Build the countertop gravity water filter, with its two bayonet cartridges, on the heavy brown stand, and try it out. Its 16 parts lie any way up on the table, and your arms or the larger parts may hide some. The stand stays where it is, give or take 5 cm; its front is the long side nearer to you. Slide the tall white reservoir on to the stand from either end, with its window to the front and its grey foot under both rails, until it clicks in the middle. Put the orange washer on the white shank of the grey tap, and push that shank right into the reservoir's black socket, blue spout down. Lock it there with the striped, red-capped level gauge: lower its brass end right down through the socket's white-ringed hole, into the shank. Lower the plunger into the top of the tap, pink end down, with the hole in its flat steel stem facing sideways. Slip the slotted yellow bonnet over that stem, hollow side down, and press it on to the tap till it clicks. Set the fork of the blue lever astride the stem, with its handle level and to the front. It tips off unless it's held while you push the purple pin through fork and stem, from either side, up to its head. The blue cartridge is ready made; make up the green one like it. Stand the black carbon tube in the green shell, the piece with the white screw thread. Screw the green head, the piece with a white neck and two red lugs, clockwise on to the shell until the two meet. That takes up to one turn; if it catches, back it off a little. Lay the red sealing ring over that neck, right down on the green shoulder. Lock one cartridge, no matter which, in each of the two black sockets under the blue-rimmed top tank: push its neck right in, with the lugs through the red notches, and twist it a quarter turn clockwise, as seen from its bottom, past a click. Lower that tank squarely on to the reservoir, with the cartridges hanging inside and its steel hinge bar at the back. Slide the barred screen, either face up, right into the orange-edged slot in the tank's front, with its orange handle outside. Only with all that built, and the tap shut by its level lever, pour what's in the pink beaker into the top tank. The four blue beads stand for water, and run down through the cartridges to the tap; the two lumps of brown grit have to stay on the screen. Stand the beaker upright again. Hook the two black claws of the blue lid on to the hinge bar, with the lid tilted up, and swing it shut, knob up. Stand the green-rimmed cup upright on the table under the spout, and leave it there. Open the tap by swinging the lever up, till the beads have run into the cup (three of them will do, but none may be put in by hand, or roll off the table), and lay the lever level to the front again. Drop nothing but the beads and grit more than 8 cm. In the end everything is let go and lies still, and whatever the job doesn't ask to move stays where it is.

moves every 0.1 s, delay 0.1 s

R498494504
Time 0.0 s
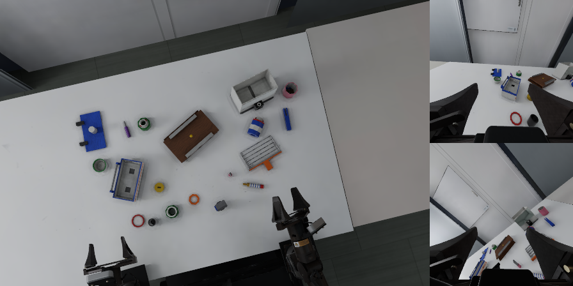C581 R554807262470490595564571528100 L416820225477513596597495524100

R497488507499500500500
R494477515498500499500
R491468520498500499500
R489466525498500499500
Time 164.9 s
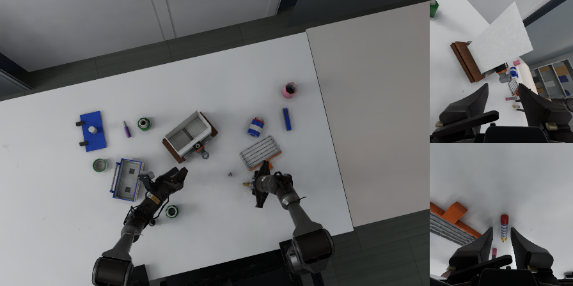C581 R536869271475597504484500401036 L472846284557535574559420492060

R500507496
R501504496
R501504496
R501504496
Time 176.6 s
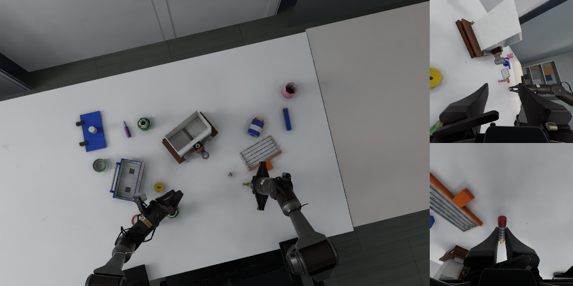C581 R534862270475596510497509400013 L469843264565530570547412494060

R491493507517481498500
R490493508517482498500
R489492509517482497500
R488491510517482497500
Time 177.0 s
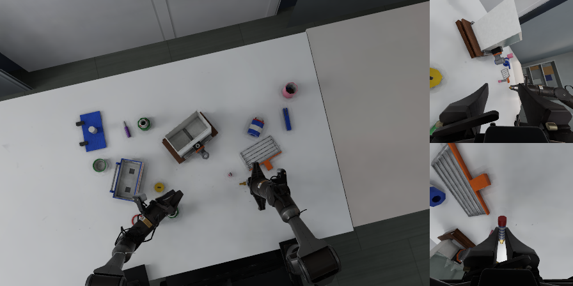C581 R531859272473594521517526405013 L469843264565530570547412494060

R487490510517481497500
R487490511518481497500
R487490511518482497500
R486489511518482497500
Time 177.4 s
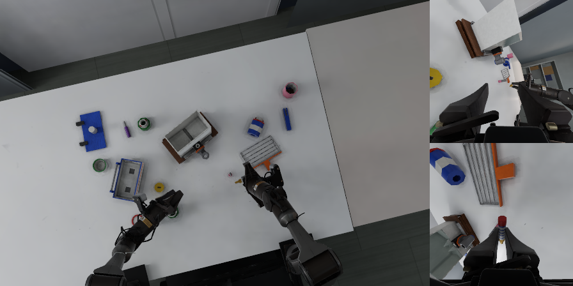C581 R526855275470590532536542417013 L469843264565530570547412494060

R485488512518483496500
R485487512518483496500
R484487513519483496500
R484486514520483496500
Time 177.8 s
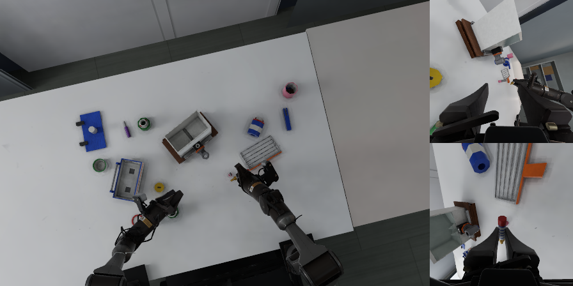C581 R522852278466585541552553433013 L469843264565530570547412494060

R483485514520483496500
R483485514519484495500
R482485514519485495500
R481484515520485495500
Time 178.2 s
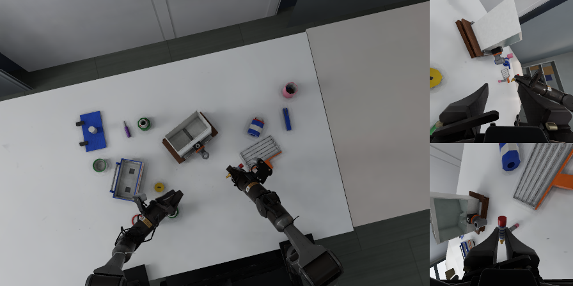C581 R516848282461577550565561456013 L469843264565530570547412494060

R480483517521484495500
R480484518521484494500
R480484518521485494500
R479484517521485494500
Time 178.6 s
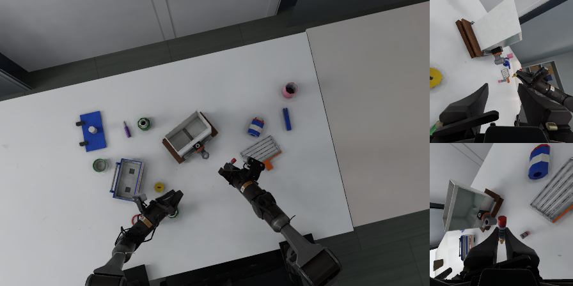C581 R511843286457569558575564480013 L469843264565530570547412494060

R478484517522485494500
R477484516522486494500
R477483516522486493500
R478483516523487493500
